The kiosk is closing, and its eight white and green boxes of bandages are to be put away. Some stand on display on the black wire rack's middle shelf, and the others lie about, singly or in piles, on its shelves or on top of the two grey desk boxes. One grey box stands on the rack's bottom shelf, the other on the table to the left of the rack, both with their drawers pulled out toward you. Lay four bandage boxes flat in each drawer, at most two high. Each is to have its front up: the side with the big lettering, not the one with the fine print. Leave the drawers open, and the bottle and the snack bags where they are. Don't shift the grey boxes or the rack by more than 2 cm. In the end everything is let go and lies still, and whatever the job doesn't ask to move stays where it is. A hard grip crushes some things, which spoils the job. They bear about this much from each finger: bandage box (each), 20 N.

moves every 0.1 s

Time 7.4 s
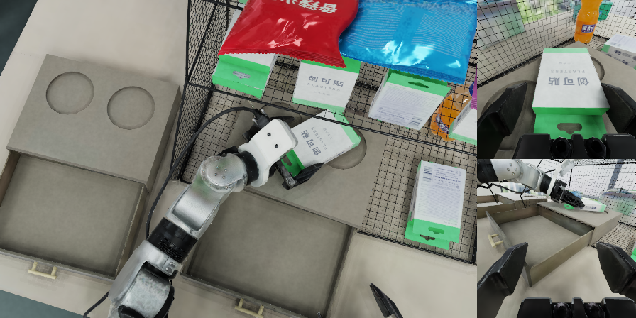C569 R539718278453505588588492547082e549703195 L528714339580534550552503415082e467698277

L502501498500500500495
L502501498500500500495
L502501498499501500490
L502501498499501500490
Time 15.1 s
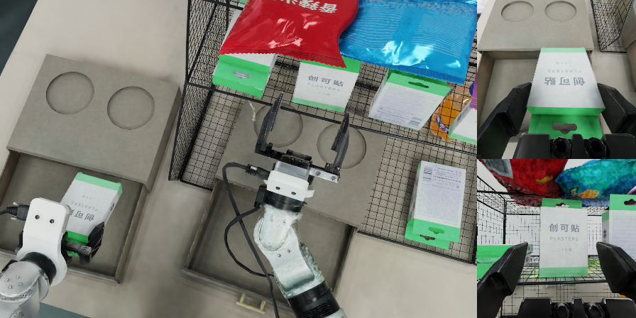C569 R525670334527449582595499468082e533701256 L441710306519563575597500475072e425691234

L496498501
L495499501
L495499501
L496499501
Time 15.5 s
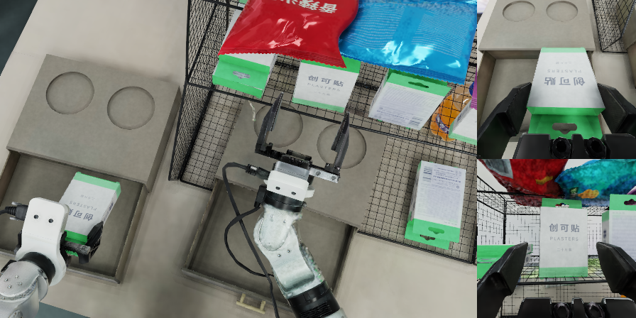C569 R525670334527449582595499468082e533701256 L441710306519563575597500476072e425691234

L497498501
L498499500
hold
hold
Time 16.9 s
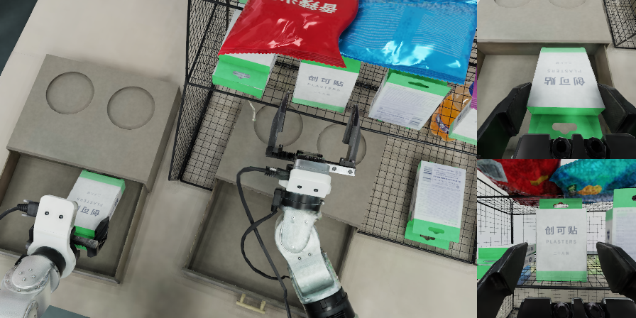C569 R527669335518454587598502481082e537702254 L441720311518563576597500477072e427694234

R504498510 L502520501496501501500
R504496513 L502518499493501502500
R504497510 L502513498494501502500
R504499509 L501515494490501502500
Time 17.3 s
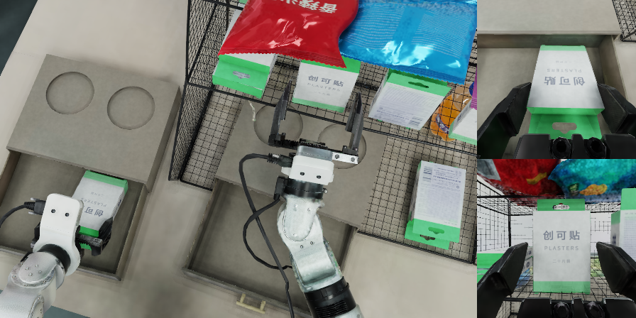C569 R528667338518454587598501481082e537700257 L441724311517565574597500477072e427695236

R503499508 L500516492488501503500
R503498508 L499515492487500503500
R503498507 L498517490487499503500
R503499505 L499514491489500502500
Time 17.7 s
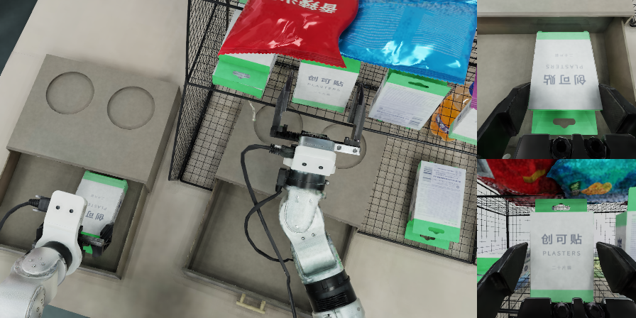C569 R529666341518454587598501481082e537698259 L441727310516574566597500476072e426694239

R502500503 L499511493490500502500
L499513491488500503500
L499513491489500502500
R500500500500500500495 L499510492492500502500
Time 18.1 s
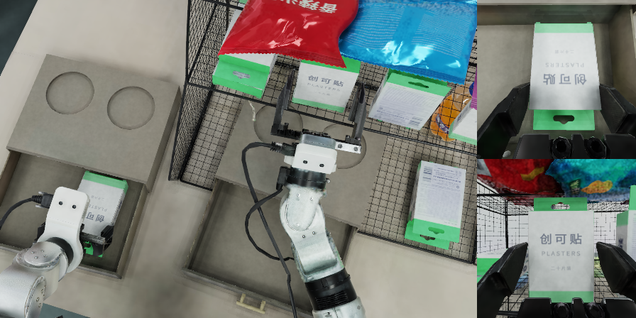C569 R529666341518455587598501481081e537698259 L441729309515579560597500476072e426693242

R500500500500500500495 L500508493495500501500
R501499500500500500490 L500506495497500501500
R500500500500500500490 L500505495
R500500500500500500490 L500504496
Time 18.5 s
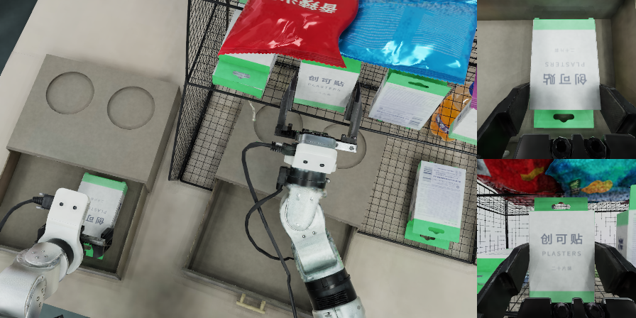C569 R529666341518455587598502481072e537698259 L440730309514580558597500476072e426693242

R500500500500500500490 L501504496
R500500500500500500495 L501504497
R500500500500500500495 L501503497
R500500500500500500495 L501502498
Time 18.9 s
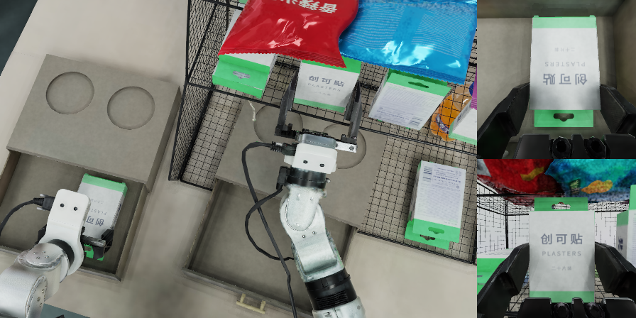C569 R529666341518455587598502481071e537698259 L440731308513581558597501476072e426693242

R500500500500500500505
hold
hold
hold
hold
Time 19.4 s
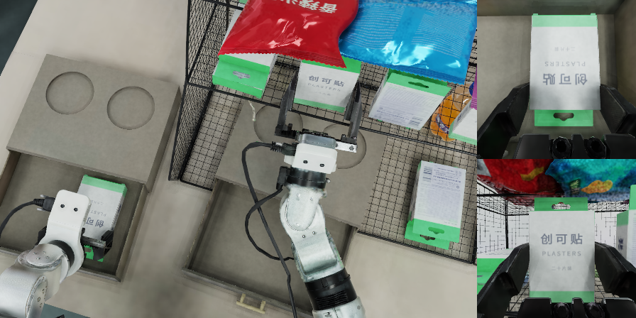C569 R529666341518455587598502481071e537698259 L440731308513581557597501476072e426693242

L500500500500500500514
L500500500500500500511
L500497503501500499507
L500497503
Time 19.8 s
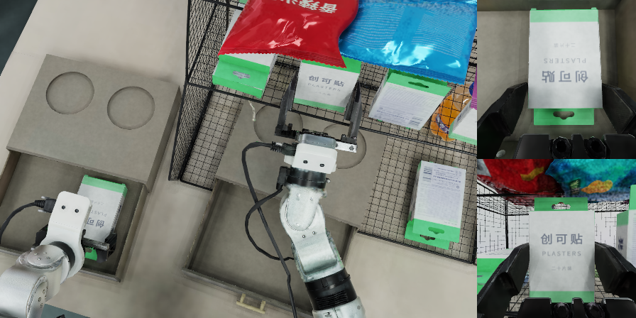C569 R529666341518455587598502481071e537698259 L440732307513582556597500476081e426693242

L499497503
L499497502
L499497502
L499497502
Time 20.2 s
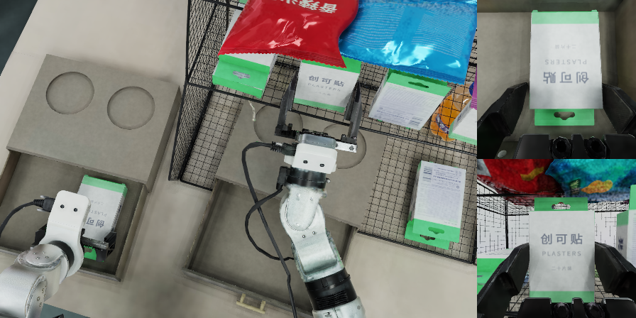C569 R529666341518455587598502481071e537698259 L440731307514582556597500477081e426693242

L499492496
L498486491
L497479487
L496474487
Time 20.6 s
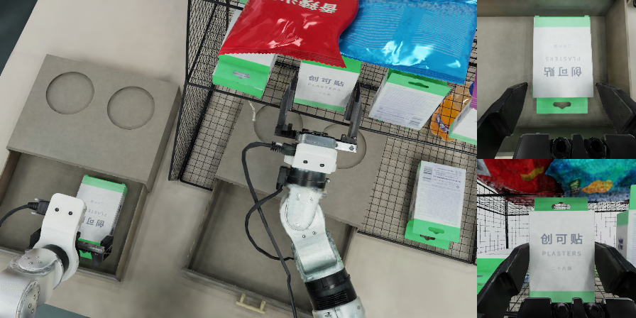C569 R529666341518455587598502481071e537698259 L440727305515581556597499476081e425692241

L506466497505501499500
L516461507509502498500e495490506
L530460517515503496500e497492511
L538462522517503494500
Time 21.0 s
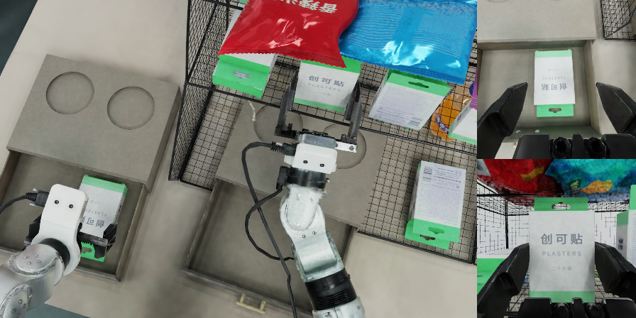C569 R529666341518455587598502481071e537698259 L446712309517573567596501474081e424689244

L544464526519503492500
L545467525518503493500
L545469524516503494500
L545470524516502494500e511501529
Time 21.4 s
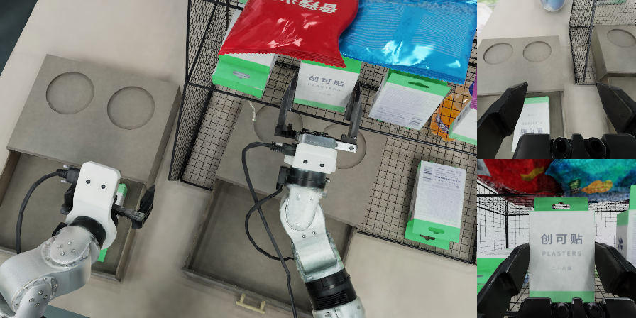C569 R529666341518455587598502481071e537698259 L462698319525552582595501470081e428691253

L545471523515501494500
L545471524515501495500
L545471526514500495500
L543474527512499495500
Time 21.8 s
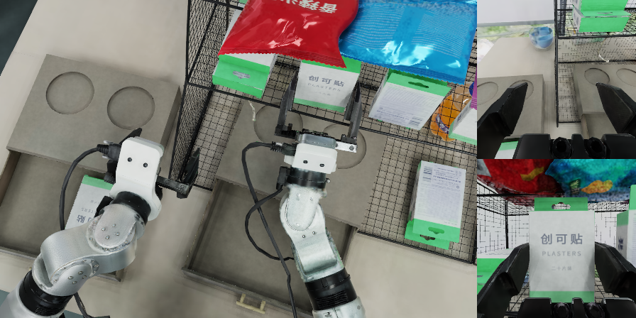C569 R529666341518455587598502481071e537698259 L478685329530532590595500468081e434691266

L536480526510499496500
L531484524508499498500
L527485523507498499500
L518490515504499499500
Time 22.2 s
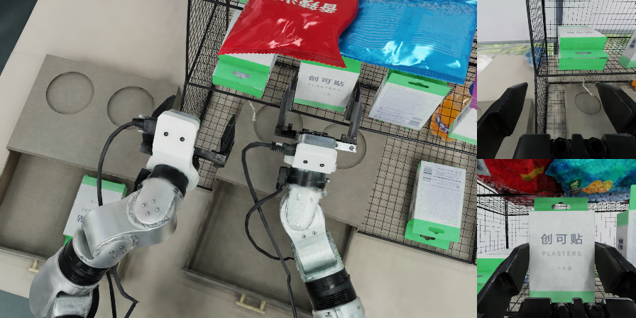C569 R529666341518455587598502481071e537698259 L489678337531521593595499469081e444690275

L515493514503499499500
L515491514504499499500
L518488515505499499500
L512492510503500500500
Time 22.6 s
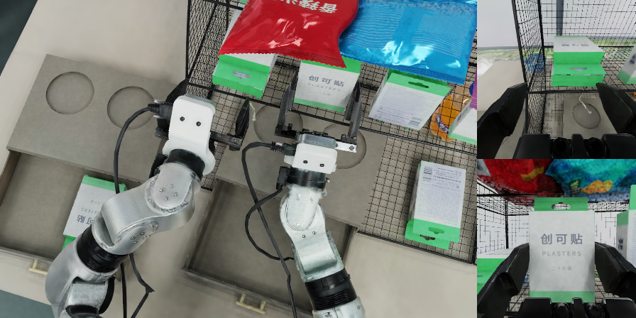C569 R529666341518455587598502481071e537698259 L493675342529518594596499471081e448689279

L511494508503500500500
L510493508
L511492508503500499500
L510492507
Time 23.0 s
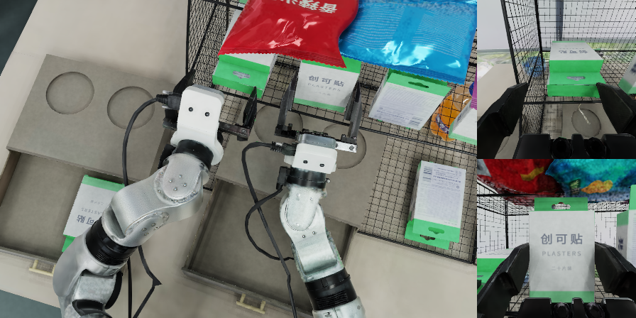C569 R529666341518455587598502481071e537698259 L495674345529516594596499471081e451688280

L510493506
L509492505503501499500
L509493505503501499500
L509493504503500499500
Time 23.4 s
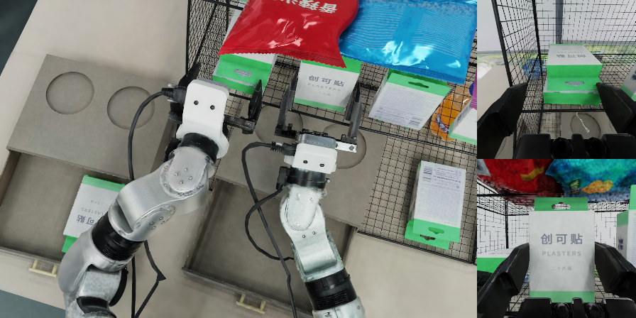C569 R529666341518455587598502481071e537698259 L497673347529515595596499471081e452688281

L507493502
L505494500
L504494500
L505494500
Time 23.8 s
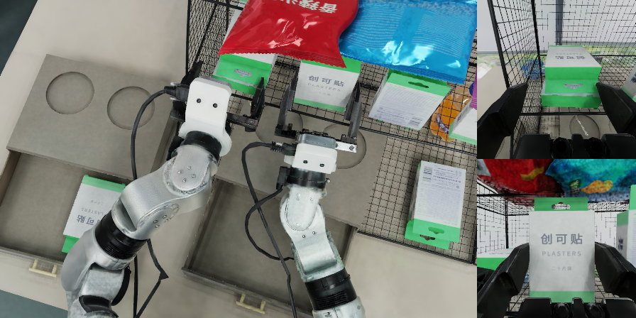C569 R529666341518455587598502481071e537698259 L498673347528514595596499471081e453688281

L504494499
L503496499
L503497499
L502498499
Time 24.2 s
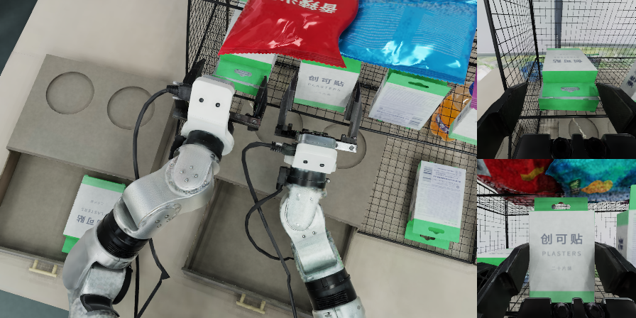C569 R529666341518455587598502481071e537698259 L499672347529513595596499471081e454687282

hold
hold
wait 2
L505500503497498501500
L510500505494496503500
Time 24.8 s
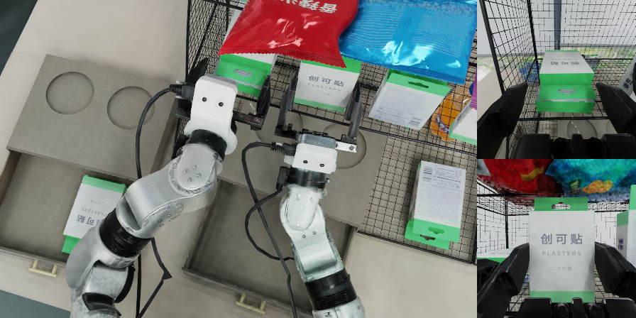C569 R529666341518455587598502481071e537698259 L500671348528513595596499472081e455687283

L508502505494497503500
L502506503496498502500
L502504508
L504500514
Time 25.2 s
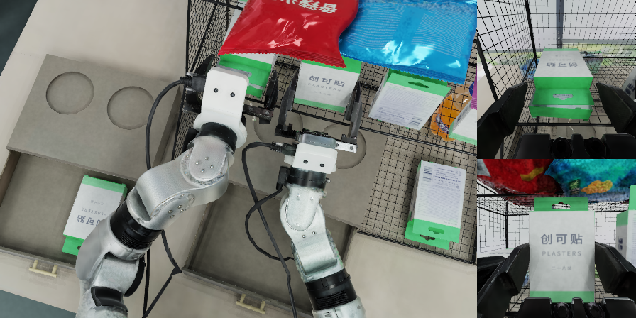C569 R529666341518455587598502481071e537698259 L502671350525518595597500474081e459684284

L504499517
L502500512
L502500509
L503499508
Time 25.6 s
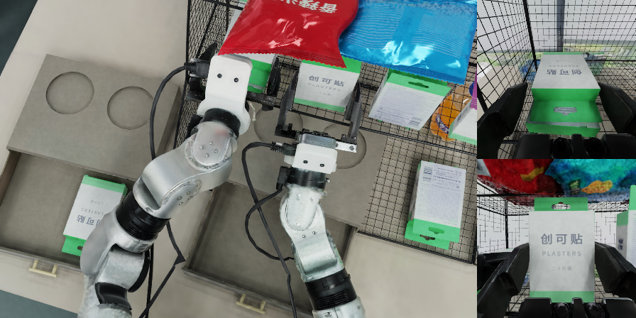C569 R529666341518455587598502481071e537698259 L503671354525518595597500474081e460682285

L503498509
L502499509
L503499509
L503498508
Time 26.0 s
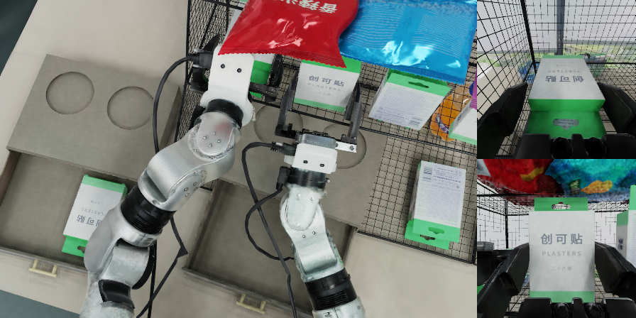C569 R529666341518455587598502481071e537698259 L503671357525518595597500475081e462681286

L502498506
L501499503
L501498501
L501497500501501500495
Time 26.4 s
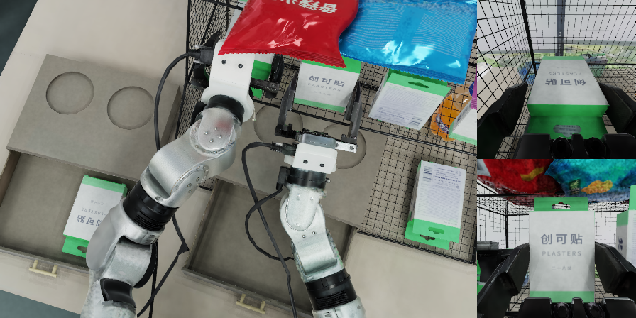C569 R529666341518455587598502481071e537698259 L504671358525519595597500475081e463680286

L501498500501501500495
L501498500501500500490
L500497500501500500490
L499498500500500500490
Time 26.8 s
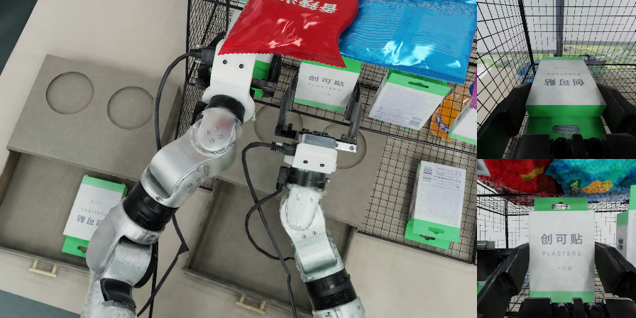C569 R529666341518455587598502481071e537698259 L504671358526518595597500474072e463680286

L500499500500500500490
L499500500500500500495
L500499500500500500495
L500500500500500500495
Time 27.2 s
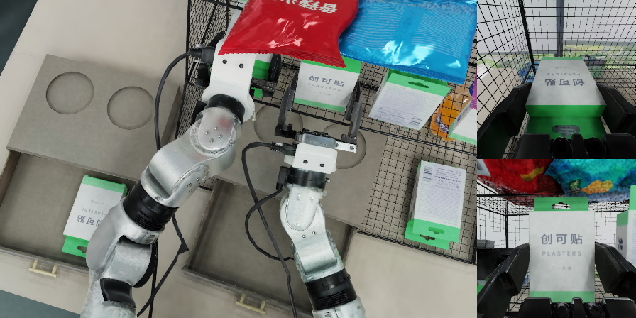C569 R529666341518455587598502481071e537698259 L504671358525518595597500474071e462680286

L500500500500500500505
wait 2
L498495497500501500500
L497490493500502500500
L496489486501505499500
L495490482501506499500
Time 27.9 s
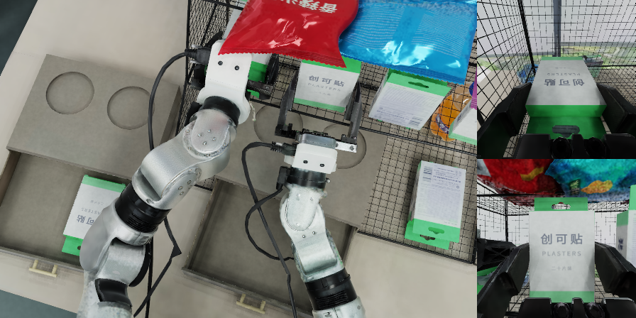C569 R529666341518455587598502481071e537698259 L503668355529517594596501470071e460680286

L493493478501507499500
L492495476501508499500
L489495469501510499500
L487494464502511499500
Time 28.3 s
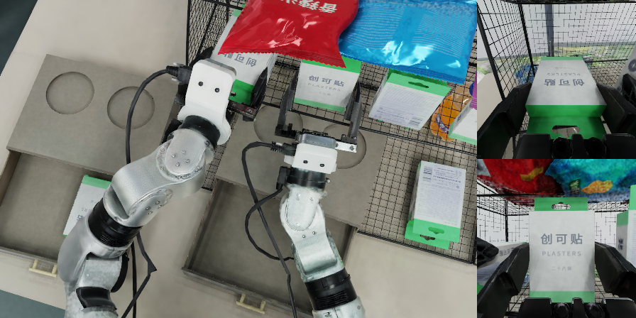C569 R529666341518455587598502481071e537698259 L500666348537516592593501463071e454681284

L490495471502509499500
L488498471502507498500
L484503469501506498500
L480505464501507499500
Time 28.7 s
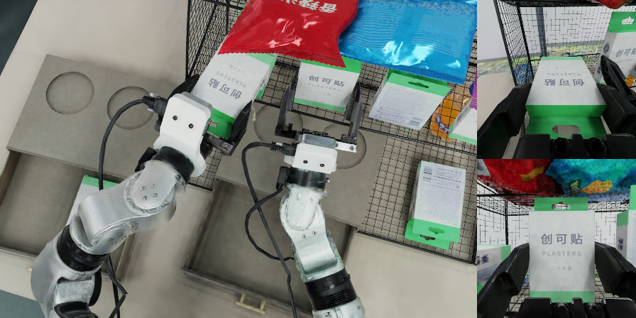C569 R529666341518455587598502481071e537698259 L494667335546514588588501453071e444685278

L487501475501505499500
L485504477501503499500
L480511476500502499500
L473515473499502499500
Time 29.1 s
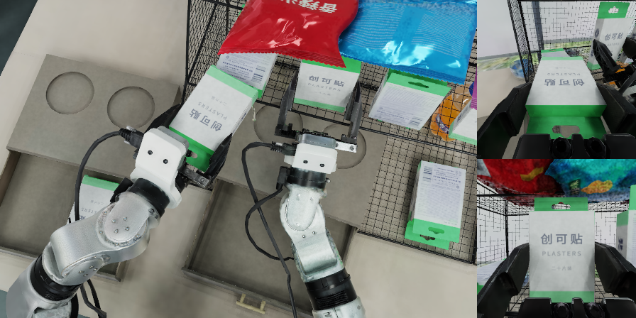C569 R529666341518455587598502481071e537698259 L488671326550514586586501450071e436689270

L482505481
L480506485500499499500
L474514486498497500500
L467522484496496501500
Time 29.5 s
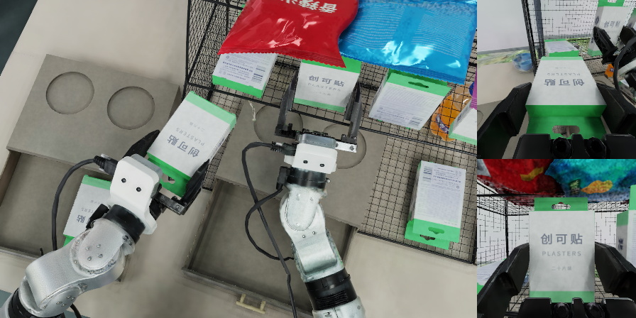C569 R529666341518455587598502481071e537698259 L481675319550516585586500450071e431692260

L477512490499497500500
L475512493499495501500
L471518493496494502500
L464526492493492503500
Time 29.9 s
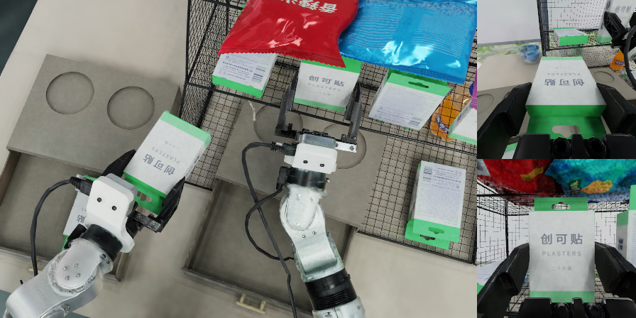C569 R529666341518455587598502481071e537698259 L473681315546519587588499453071e429696250

L474516495496494502500
L473518495496494502500
L470523495494493503500
L463529494492491503500
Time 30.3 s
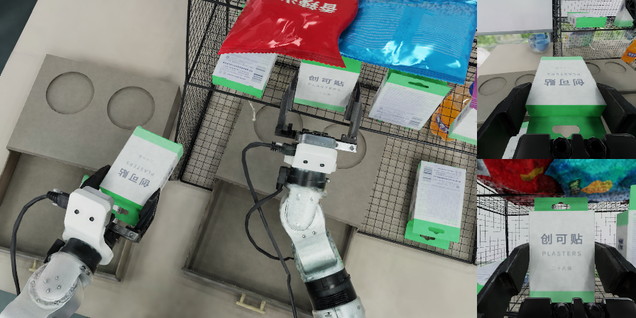C569 R529666341518455587598502481071e537698259 L464687313540525588591498459071e429697241

L474519496495494503500
L473521496494494503500
L470525496493493503500
L464532494491491503500
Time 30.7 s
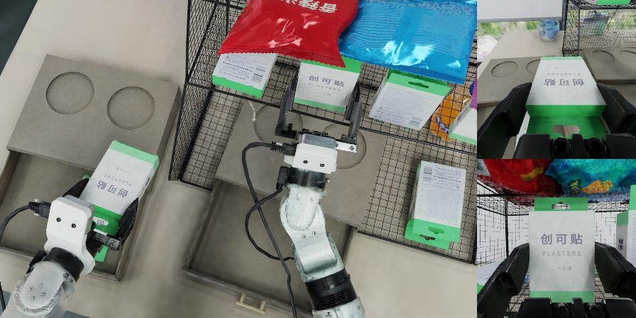C569 R529666341518455587598502481071e537698259 L455694311533532589594498466071e429698234

L474522496494493502500e498494479
L475524496495494503500e499494481
L474530496494494503500
L469536496493493504500
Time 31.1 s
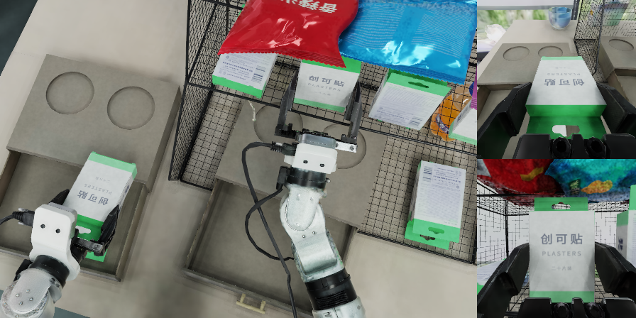C569 R529666341518455587598502481071e537698259 L447702310526537589596499472071e430697229

L477527496494495503500
L484527496495497502500
L489531496496498502500
L492533500496498502500
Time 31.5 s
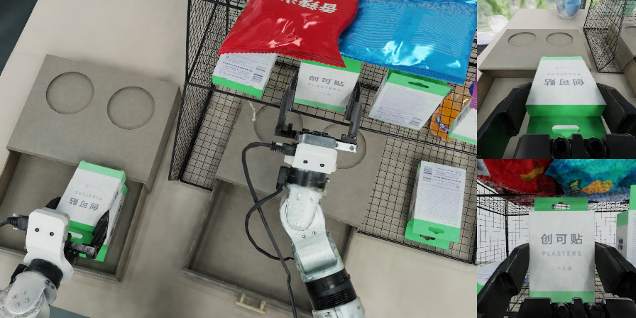C569 R529666341518455587598502481071e537698259 L442710311523540589597499475071e431698227

L496530503497498502500
L497527501494499502500
L497525497492499502500
L496521494492499502500
